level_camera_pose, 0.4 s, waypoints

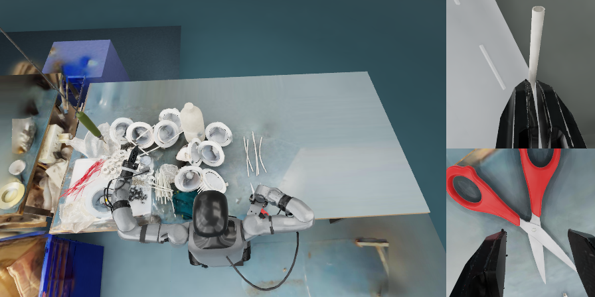R 157 1106 279, 0 100 1, -90 0 44, 50. L -375 898 465, 25 -24 94, -45 83 33, 4. Camera 1151, 0 89 46, 100 0 0
R539777320500600501410500544050 L406724366525476594455583533004

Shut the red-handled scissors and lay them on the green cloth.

R540778317500600499403500524051 L406724366525476594455583533000
